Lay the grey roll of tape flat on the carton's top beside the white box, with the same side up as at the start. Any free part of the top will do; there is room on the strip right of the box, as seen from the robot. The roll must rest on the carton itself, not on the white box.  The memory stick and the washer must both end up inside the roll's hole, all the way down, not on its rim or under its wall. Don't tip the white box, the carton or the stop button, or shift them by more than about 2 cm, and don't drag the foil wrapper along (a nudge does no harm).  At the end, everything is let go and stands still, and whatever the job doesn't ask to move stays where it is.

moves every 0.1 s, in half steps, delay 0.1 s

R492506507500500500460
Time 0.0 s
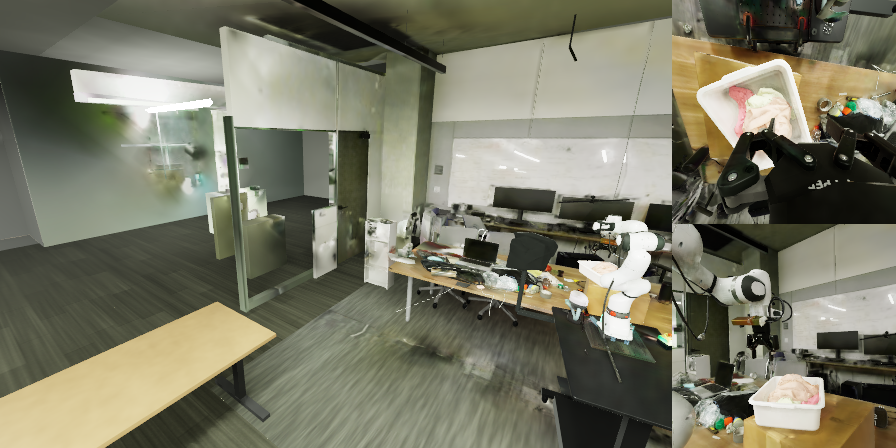C516 R999733816499600507413495550088e975660703

R485514513500500500460
R464532532500498500460
R447546552500498500462
R425572577502492500473
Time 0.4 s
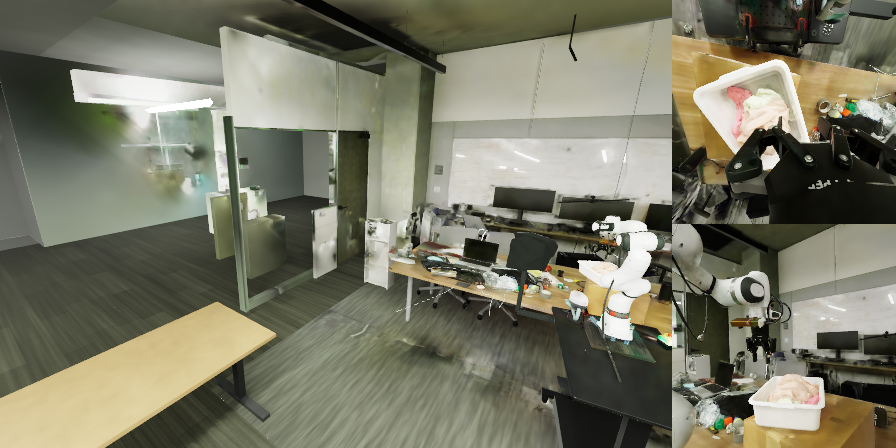C516 R999736818499600506412496548055e975660704

R410590592502486500483
R404610602500474500493
R405620606500468502500
R411626608498460502500
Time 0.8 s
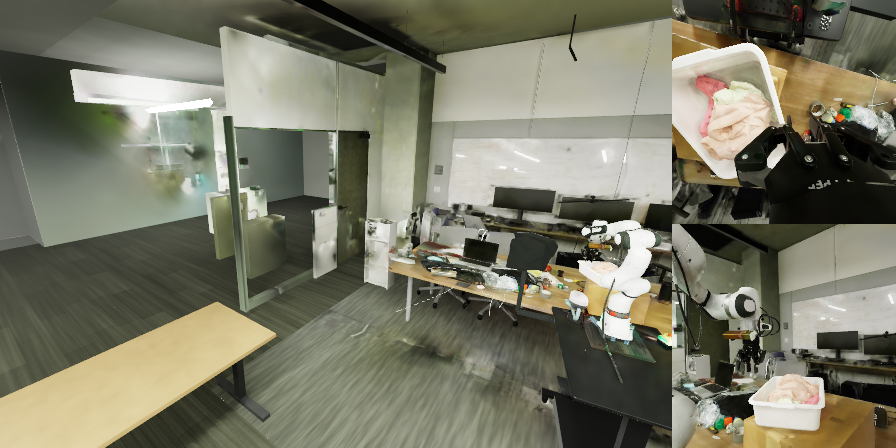C516 R999750831500600506407498537038e978659713

R415630608498452502500
R419632608498444502500
R421632611498440500500
R425632615498438498500
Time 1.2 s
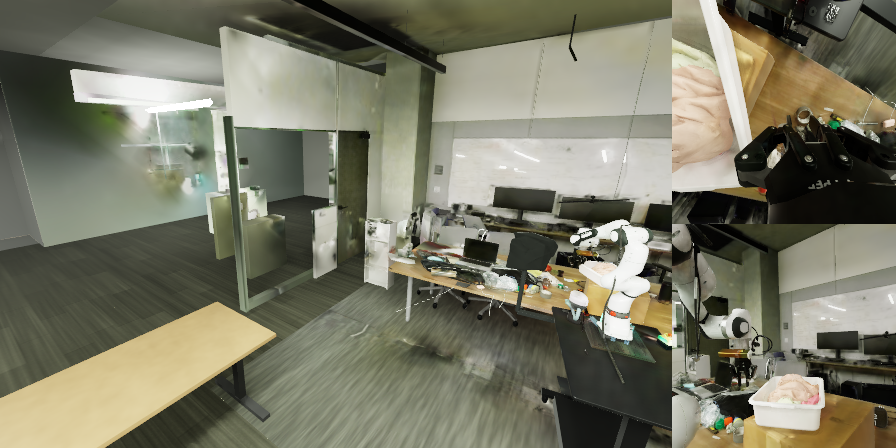C516 R996770843498600504401497513038e983659730

R429634617496436496500
R431640617496438496500
R433644617498442498500
R435650612498448498500
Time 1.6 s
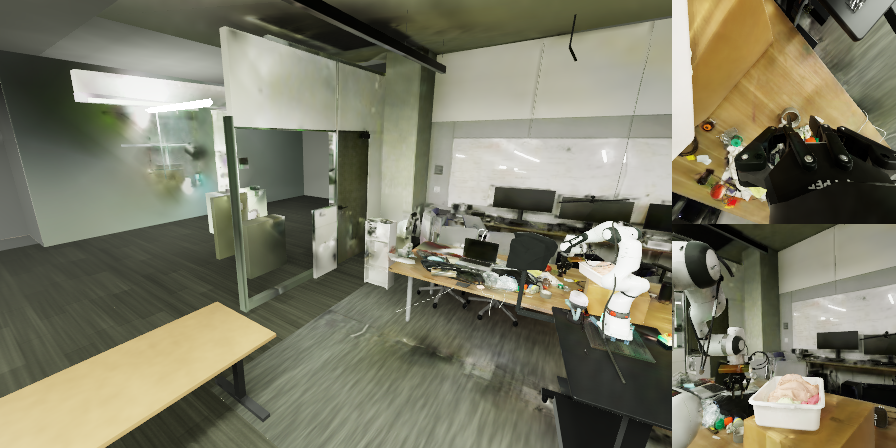C516 R985790856499600501401499483038e988665752

R437654610498452498500
R446660600500460498500
R452662593500468498500
R471650574502480500500
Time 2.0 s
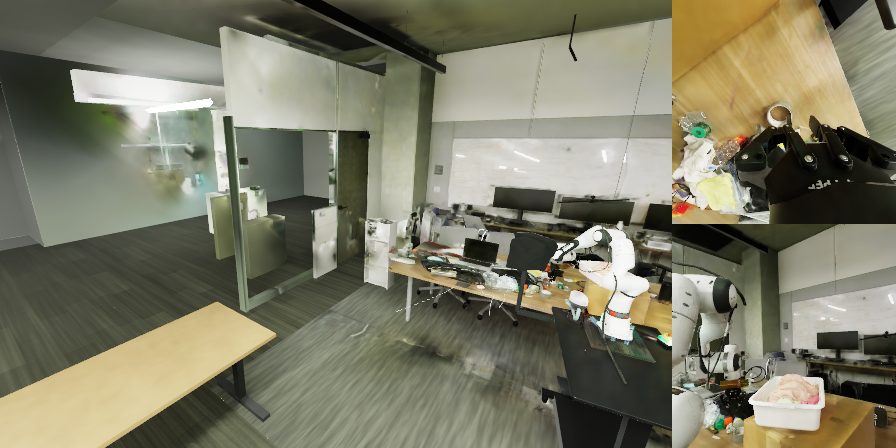C516 R976810865499600499406499465038e990675769

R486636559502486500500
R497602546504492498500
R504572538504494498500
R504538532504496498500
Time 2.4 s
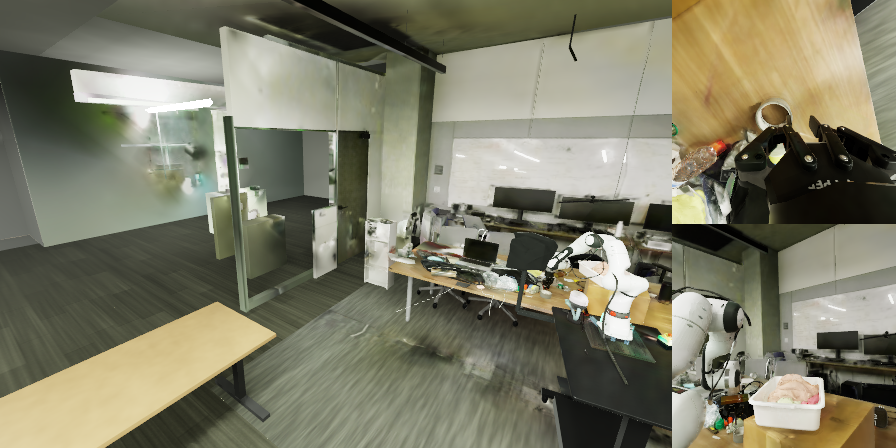C516 R973831870499600497409498460038e990688783

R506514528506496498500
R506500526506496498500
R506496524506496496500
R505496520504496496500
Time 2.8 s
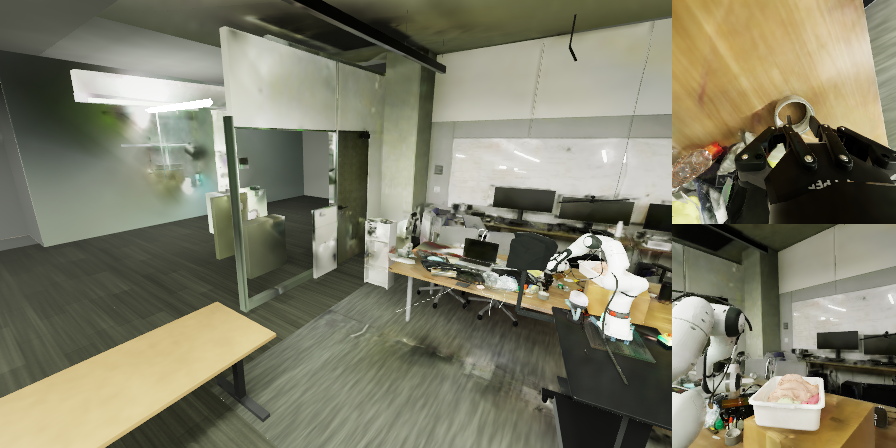C516 R973833871498600498409498459038e990691785

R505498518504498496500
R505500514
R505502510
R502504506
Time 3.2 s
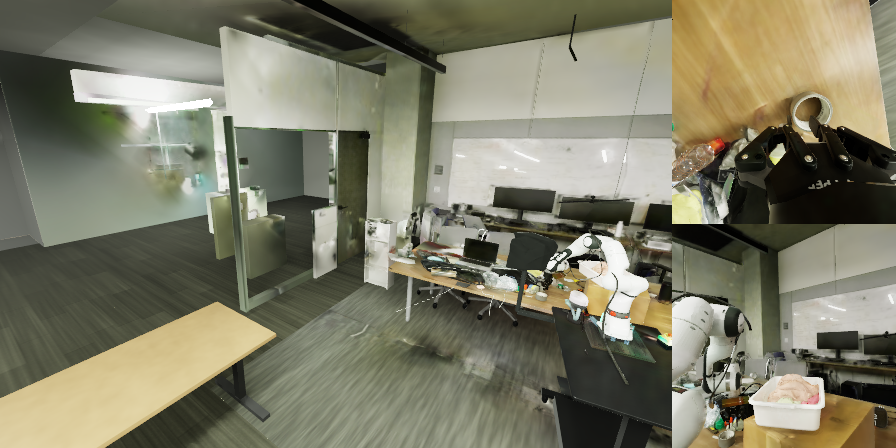C516 R973832873500600499409500458038e990691785

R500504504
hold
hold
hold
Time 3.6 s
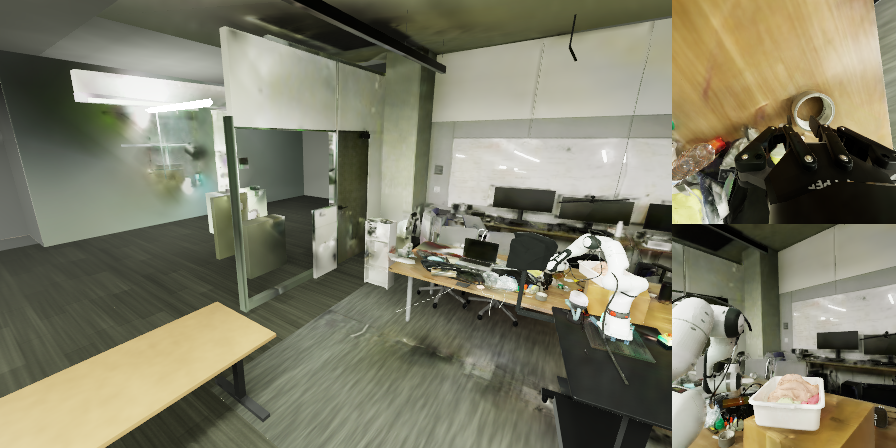C516 R973833874500600499409500458038e990692786

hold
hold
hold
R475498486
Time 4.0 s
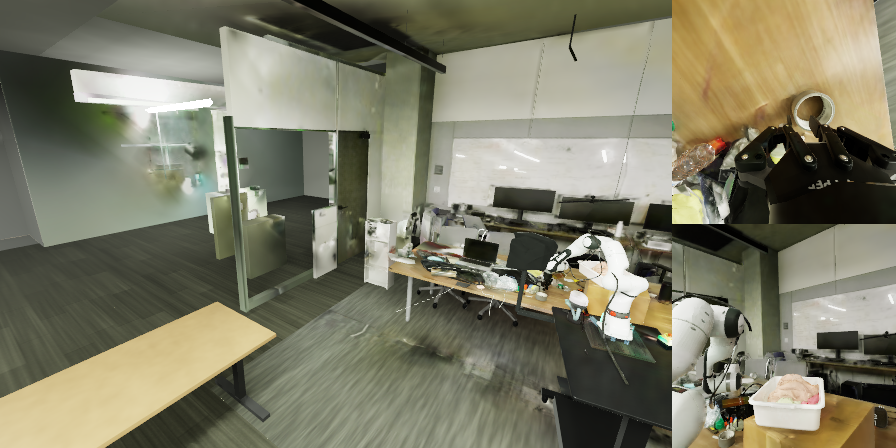C516 R973833874500600499409500459038e989692786

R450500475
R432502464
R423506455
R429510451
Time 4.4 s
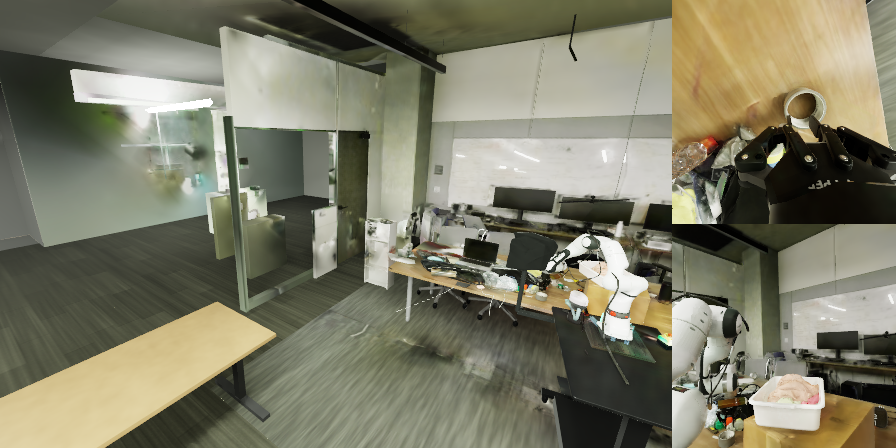C516 R965834872500600500409500459038e986692786

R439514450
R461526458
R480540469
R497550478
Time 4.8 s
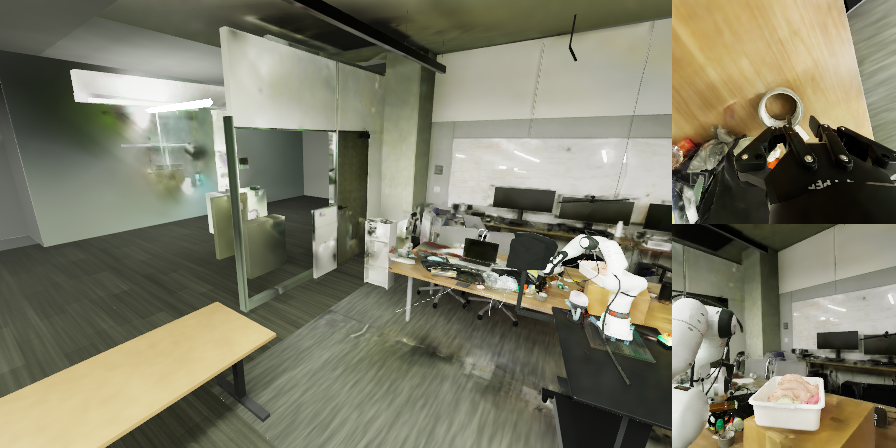C516 R955838867500600500409500458038e982693786

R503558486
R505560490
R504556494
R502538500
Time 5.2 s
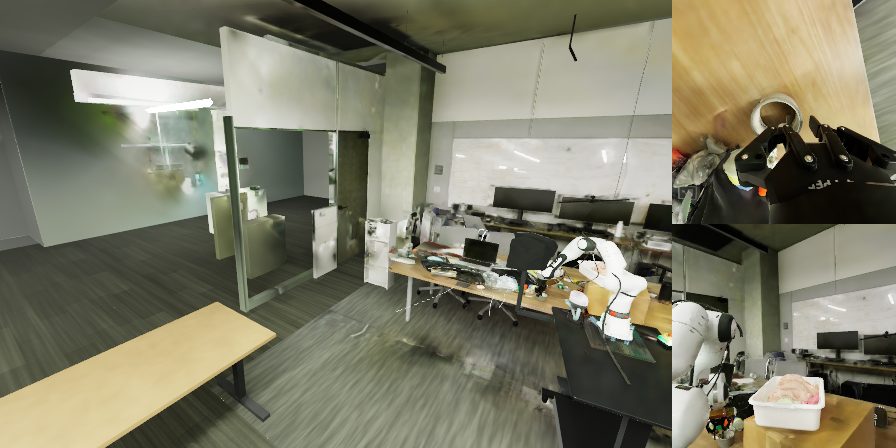C516 R956846865500600499409500459038e981697789

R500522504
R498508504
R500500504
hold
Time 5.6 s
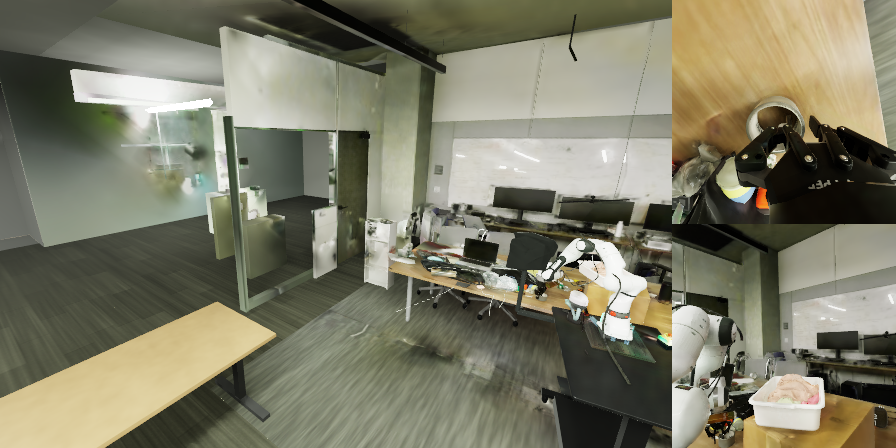C516 R956849865500600499409500459038e981699790

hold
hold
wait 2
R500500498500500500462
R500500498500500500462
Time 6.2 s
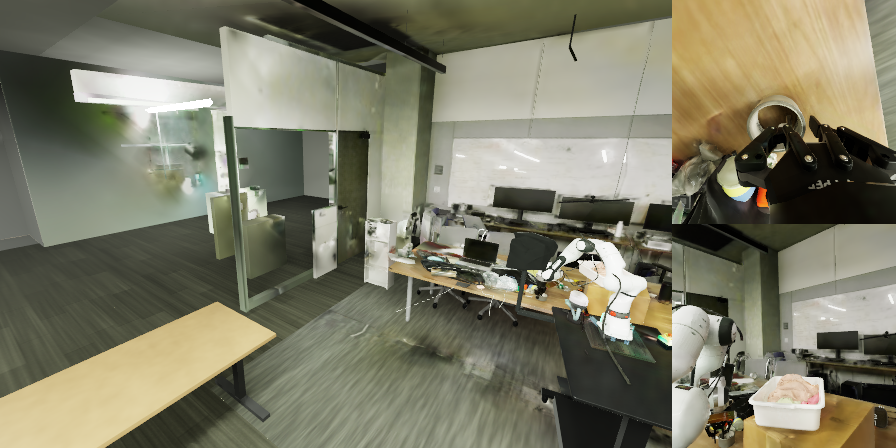C516 R956849865500600500409500459036e981699790

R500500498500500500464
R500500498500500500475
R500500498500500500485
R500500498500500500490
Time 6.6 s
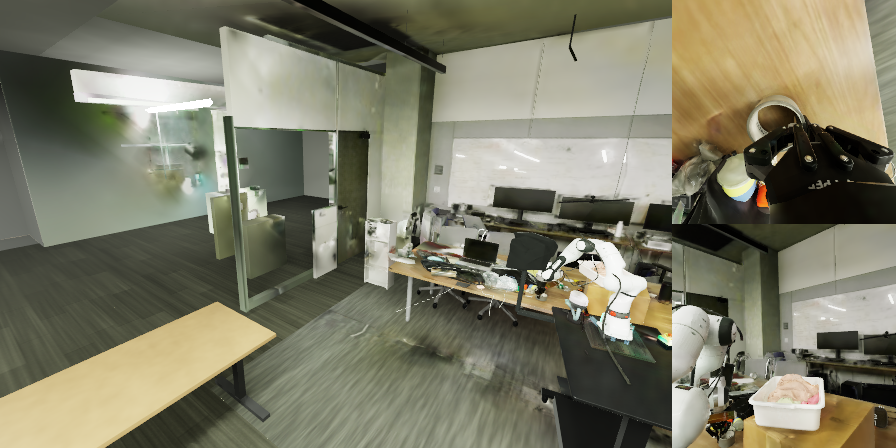C516 R956849865500600500409500459010e981699790

R500500498500500500490
R500500498500500500490
R500486498
R500474498
R500442498
R500410498
R510368495
R521336487
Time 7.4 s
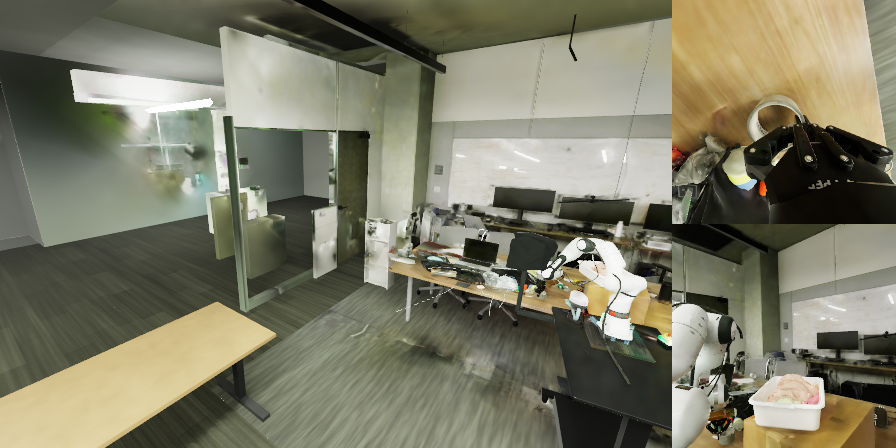C516 R956844868500600502409501458010e981696788

R543316479494500502490
R556308474492498503490
R570310469492492503490
R574316467492490503490
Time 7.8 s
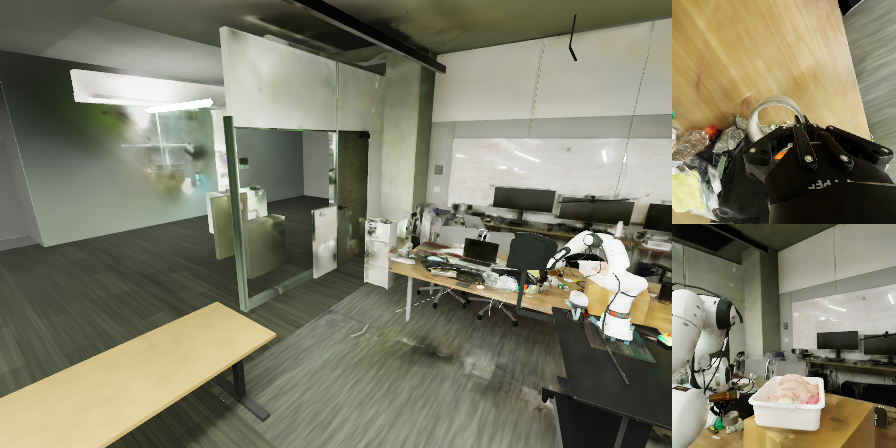C516 R963817871502600503409503459010e985682777

R576324465492484505490
R578330465492482505490
R582336465492478505490
R584338466492474505490
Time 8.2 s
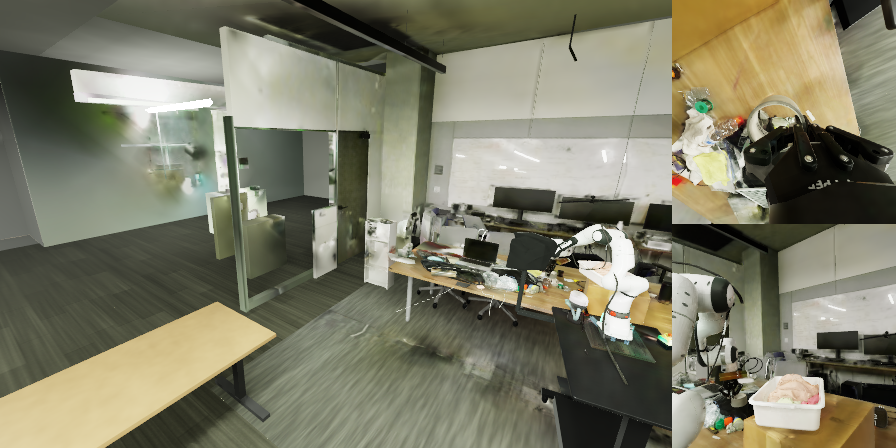C516 R976792871503600503411504454010e988672764

R588342468492472507490
R588344472492470507490
R594350474495468508490
R596356474495466508490
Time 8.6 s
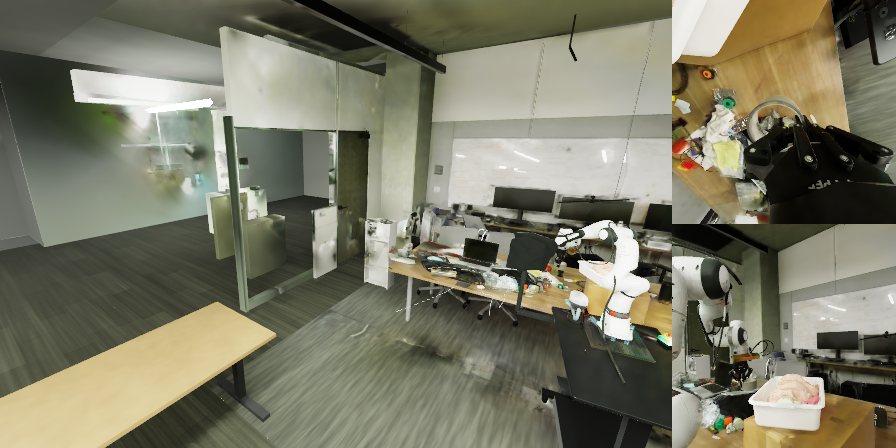C516 R993770869504600502417504444010e990666754

R604364471495464508490
R610370469495462508490
R616382466495462510490
R620390464495462510490
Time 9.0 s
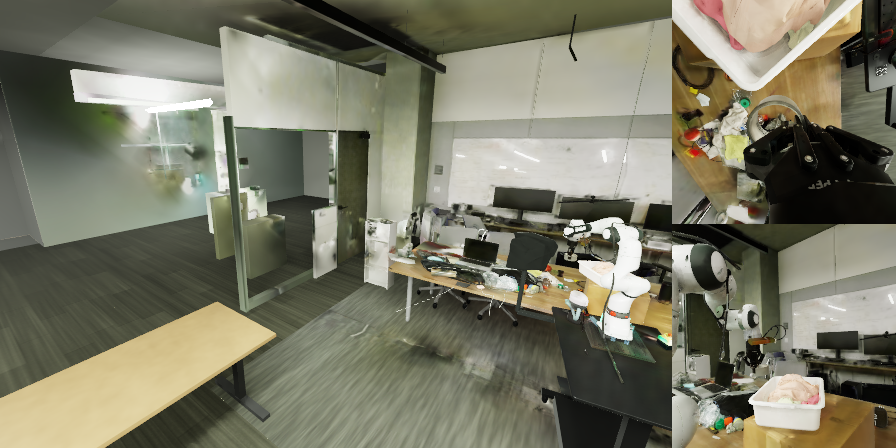C516 R999752866505600501427504432010e991663748

R626404460497462512490
R627412458497462512490
R631426453497462512490
R633436451497462512490
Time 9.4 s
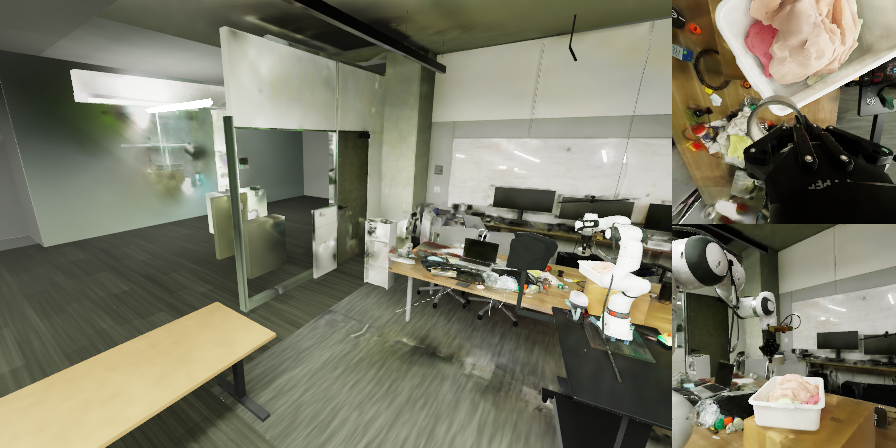C516 R999739860505600500438503422010e995662745

R635450451499464512490
R637462453499466512490
R639478453499470512490
R639490455499472514490
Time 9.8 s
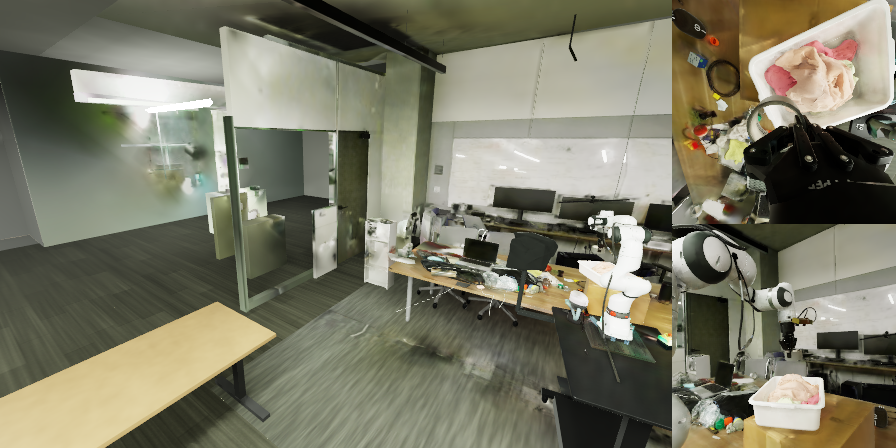C516 R999733850506600499449502414010e999663745

R639504455501474514490
R639512457501478514490
R637526457503482514490
R635536457503486514490
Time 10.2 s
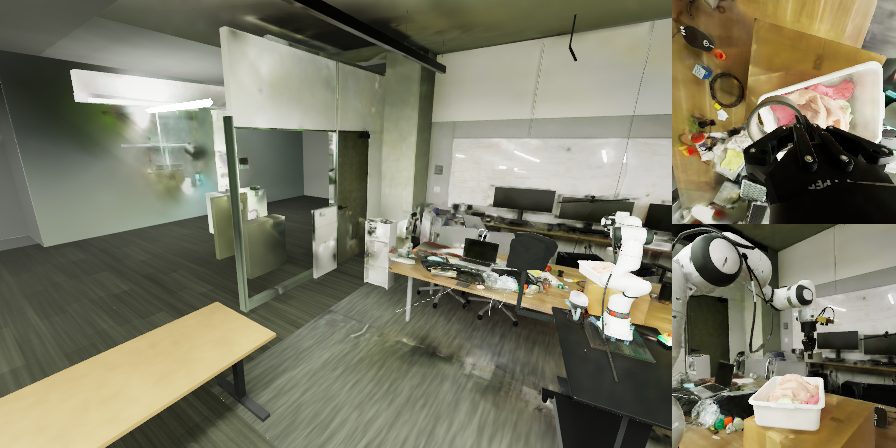C516 R999736840506600498455501411010e999666747

R630552459503488512490
R628566464505488512490
R616586472507490510490
R611602479509490509490
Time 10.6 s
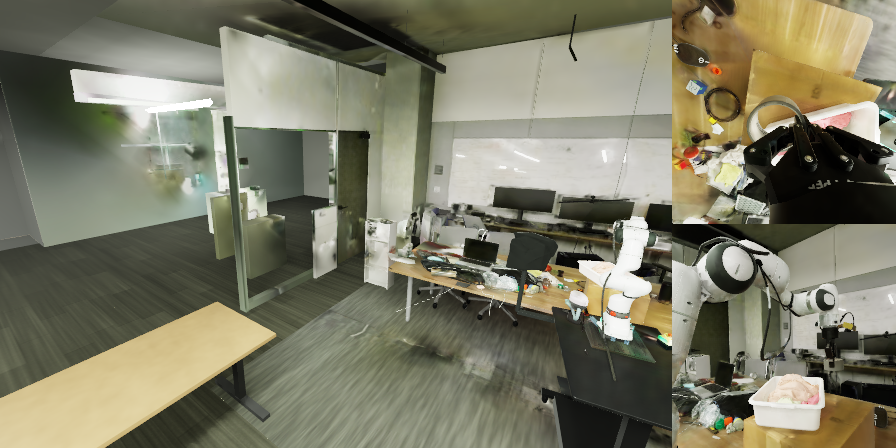C516 R999746830504600495456497410010e999670750

R587618488511492509490
R566626496511492507490
R537620510511492507490
R513612515511492507490
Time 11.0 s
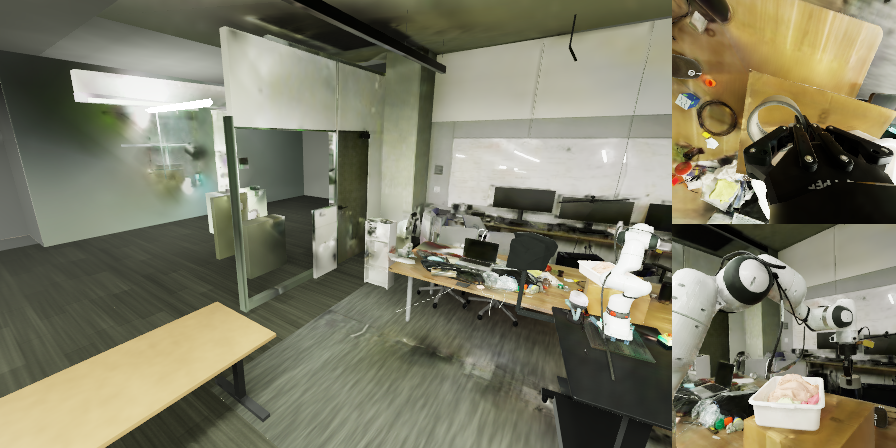C516 R999765825503600495457497410010e999676754

R495584518511494507490
R489558517510494505490
R487528515510494505490
R485506515510494505490
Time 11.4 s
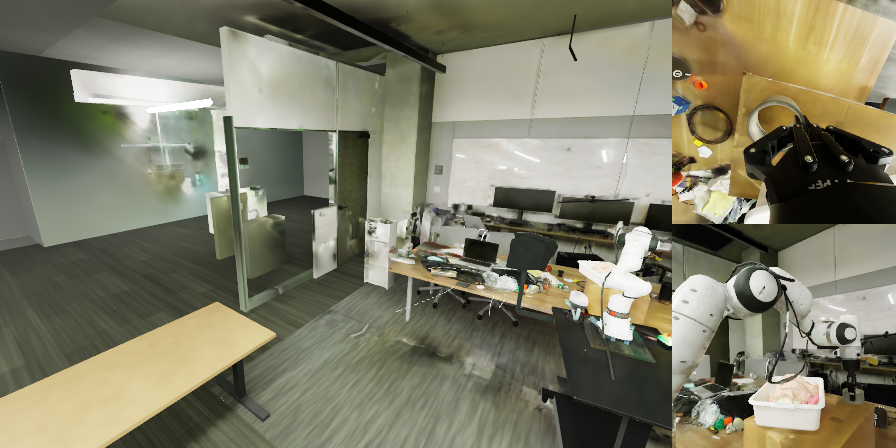C516 R999778825503600495457497410010e999680756

R485496515510494505490
R485494515510494505490
R485494515511494507490
R485494515511494507490
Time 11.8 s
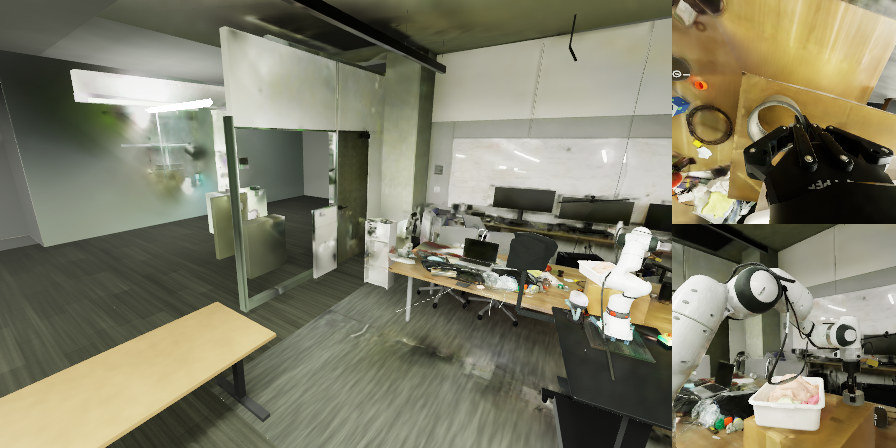C516 R999778826502600496458497409010e999680756

R487494511508496505490
R490494505506496504490
R494494500
R496496498
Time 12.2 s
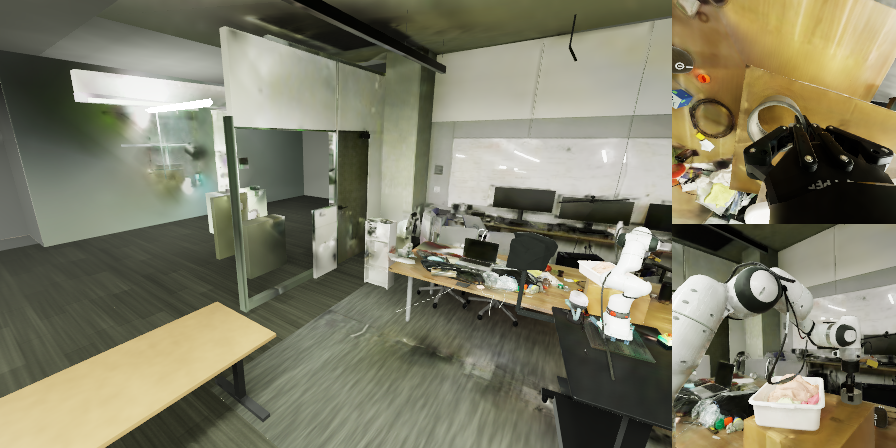C516 R999777828500600499460499408010e999679756

R498498496
hold
hold
hold
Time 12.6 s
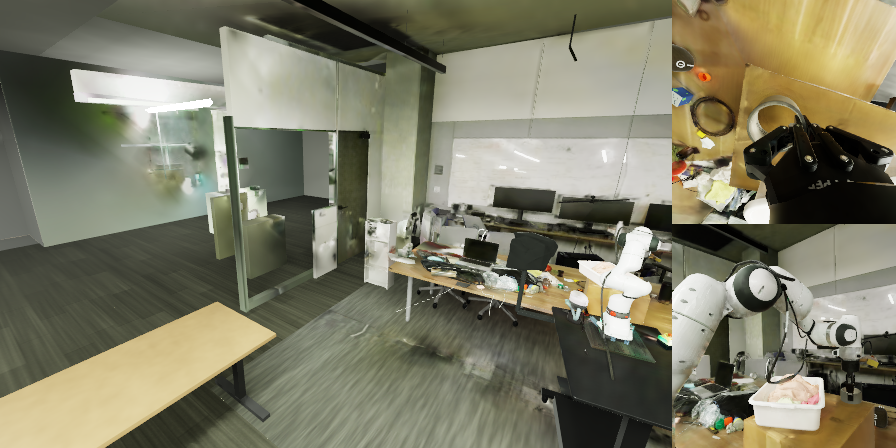C516 R999777827500600500460500408010e999679755

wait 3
R502506500
R502512500
R502512500
R502516500
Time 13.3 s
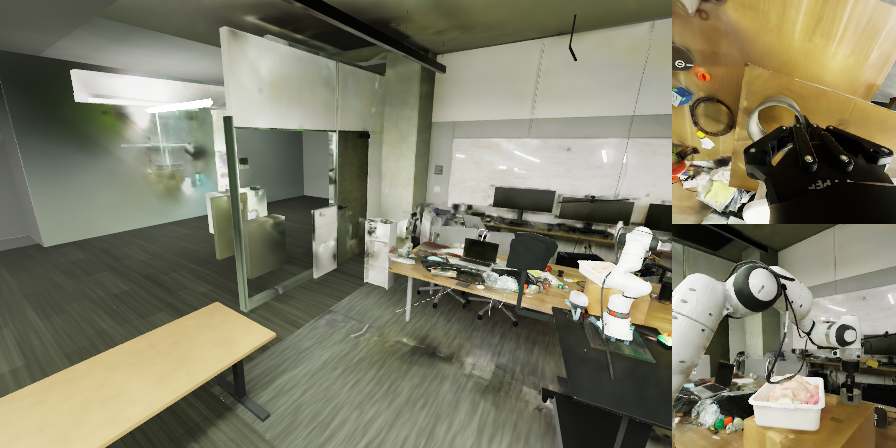C516 R999778827500600500460500408010e999679755

R502520502
R502518502
R504520504
R504522504
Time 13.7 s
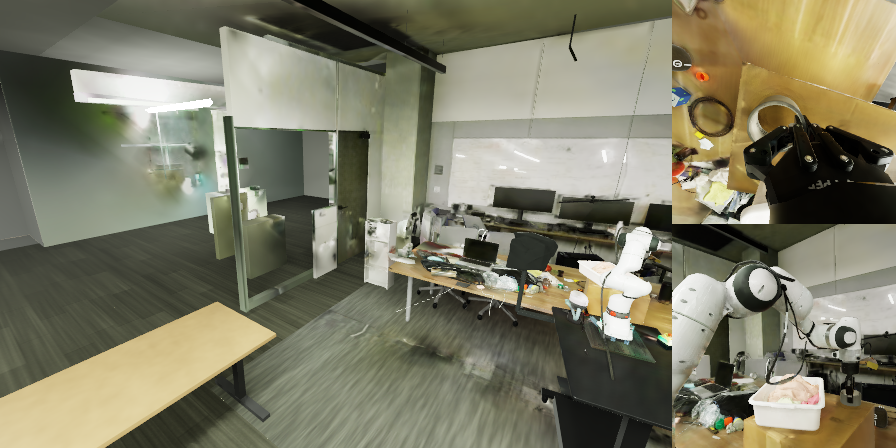C516 R999779827500600500460500408010e999679755

R504520504
R506522506
R506524506
R506524506
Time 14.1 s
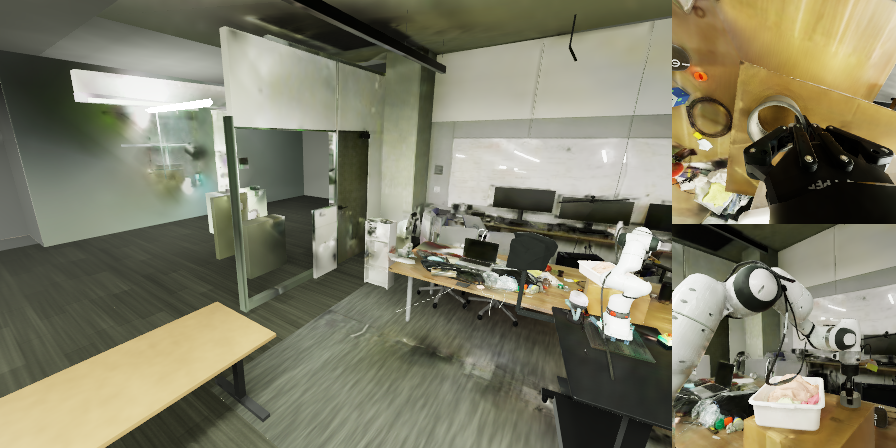C516 R999781827500600500460500408010e999679755

R506526506
R506526506
R506526506
R506526506
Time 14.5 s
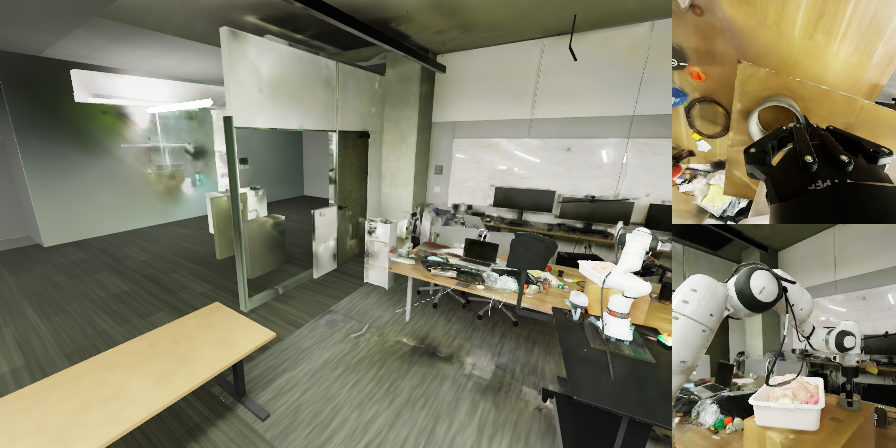C516 R999783827500600500460500408010e999679755

R506530506
R506530506
R500500500
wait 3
R500500500500500500524
R500500500500500500524
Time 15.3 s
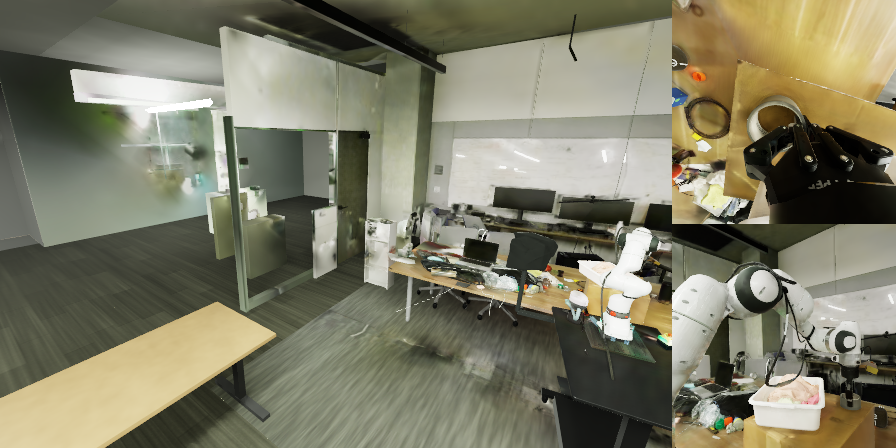C516 R999783827500600500460500408010e999679755

R500500500500500500524
R500500500500500500515
R500488500500500500505
R500476500
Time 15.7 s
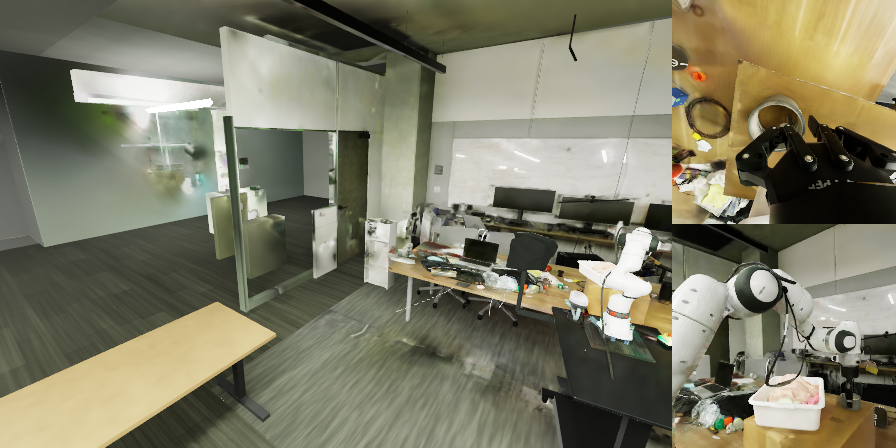C516 R999783827500600500460500408034e999679755

R500444500
R498418498
R484384503
R470360508
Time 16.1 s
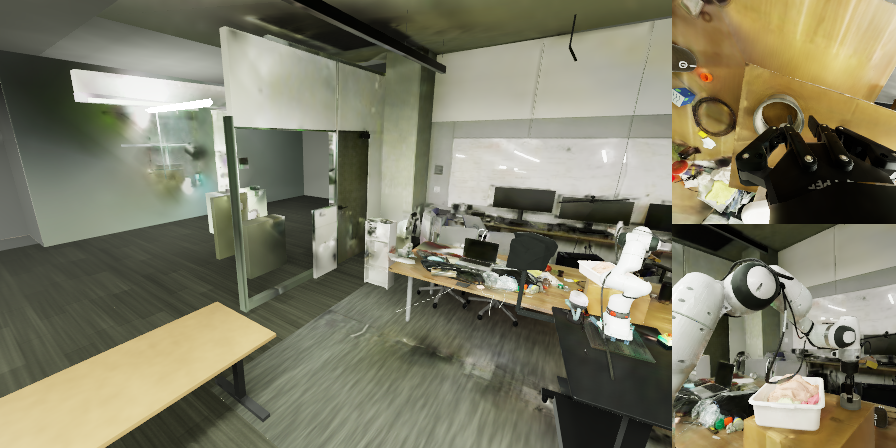C516 R999774827502600502460502408034e999677753

R441354524
R418356535496502504500
R393374547494504502500
R377388556494504502500
